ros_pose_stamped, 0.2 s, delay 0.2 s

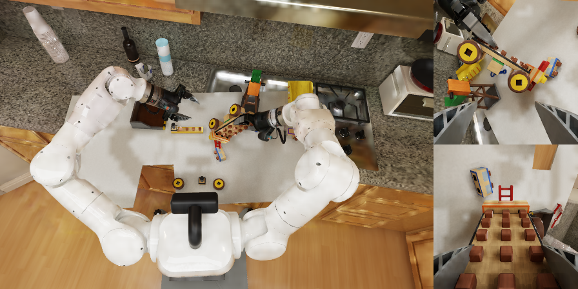R 447 -179 226, 25 66 -71, -12 75 65, 78. L 472 23 301, 9 -75 -66, -52 53 -67, 66. Camera -117 -39 1085, 48 -3 -88, -3 -100 2
right_pose: {position: {x: 0.4473, y: -0.1793, z: 0.2263}, orientation: {x: -0.009, y: 0.924, z: 0.355, w: 0.140}}
right_gripper: {position: 0.0775}
left_pose: {position: {x: 0.4720, y: 0.0227, z: 0.3010}, orientation: {x: 0.265, y: -0.871, z: 0.408, w: 0.071}}
left_gripper: {position: 0.0661}

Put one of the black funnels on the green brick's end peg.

right_pose: {position: {x: 0.4473, y: -0.1793, z: 0.2263}, orientation: {x: -0.008, y: 0.925, z: 0.354, w: 0.140}}
right_gripper: {position: 0.0362}
left_pose: {position: {x: 0.4417, y: 0.0236, z: 0.2756}, orientation: {x: 0.223, y: -0.911, z: 0.345, w: 0.035}}
left_gripper: {position: 0.0552}
